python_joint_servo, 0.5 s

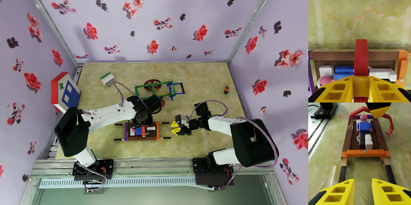R joints 14 83 24 -10 -63 -66, 184 -113 67, -2 90 -43, 100 3 0, 22. L joints -55 99 71 -56 -9 -54, 216 50 89, 19 0 -98, 1 -100 0, 17. Camera -106 -5 847, 50 -1 -86, -1 -100 0
right.servo_j([0.246, 1.441, 0.420, -0.167, -1.091, -1.149])
right.gripper.move(0.022)
left.servo_j([-0.967, 1.723, 1.245, -0.975, -0.157, -0.948])
left.gripper.move(0.017)

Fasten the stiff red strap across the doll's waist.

left.servo_j([-0.957, 1.747, 1.208, -0.926, -0.160, -0.938])
left.gripper.move(0.000)
